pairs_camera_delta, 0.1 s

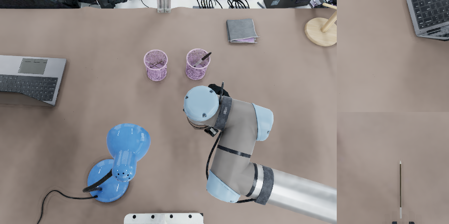R 114 42 774, 14 20 97, 71 67 -24, 19. L -830 -10 605, -9 34 94, 94 33 -3, 87. Camera 796, 1 -34 -94

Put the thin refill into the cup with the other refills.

R: position x=+2 y=-1 z=+4 rotation rx=+0.0 ry=-0.1 rz=+0.0 grip=-1 | L: grip=+1
